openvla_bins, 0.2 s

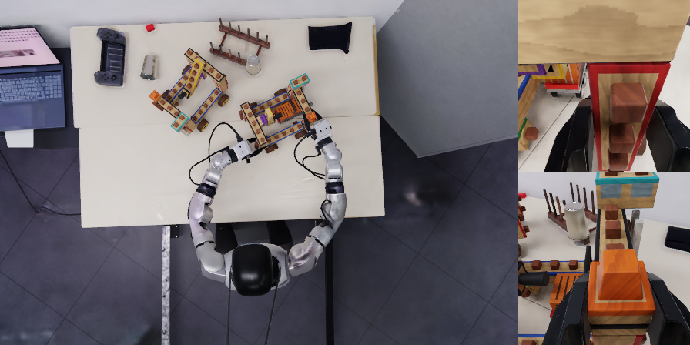R 178 -203 1332, -42 -86 30, 90 -44 1, 31. L 9 -107 1386, 87 -41 29, 43 90 -3, 31. Camera 1505, 0 -5 -100

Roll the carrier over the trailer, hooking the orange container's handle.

128 132 128 128 128 128 0 128 133 128 128 128 128 0
